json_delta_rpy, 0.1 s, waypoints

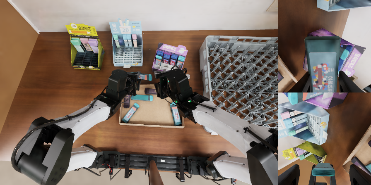R 351 -10 138, 68 48 -55, -59 -8 -80, 60. L 371 79 118, 74 -41 -52, 60 7 80, 30. Camera 40 10 750, 37 9 -93, 5 -100 -7

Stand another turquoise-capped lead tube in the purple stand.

{"right": {"position": {"x": -2.5, "y": 1.9, "z": -1.8}, "rotation": {"roll": -0.3, "pitch": 0.6, "yaw": 1.3}}, "left": {"position": {"x": -0.4, "y": -0.4, "z": 0.5}, "rotation": {"roll": 0.9, "pitch": -0.1, "yaw": -0.3}, "grip": 0.20}}
